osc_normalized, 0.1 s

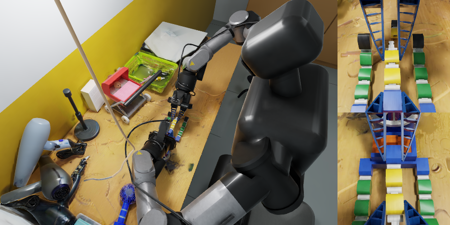R 341 -39 53, -5 68 -73, 100 9 0, 18. L 335 34 52, 5 -90 -44, -100 -6 1, 18. Camera 118 469 866, 27 -53 -81, -89 -45 0

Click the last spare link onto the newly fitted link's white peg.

[0.002, 0.005, 0.003, 0.000, 0.000, 0.000, 1.00, 0.000, 0.000, 0.000, 0.000, 0.000, 0.000, 1.00]
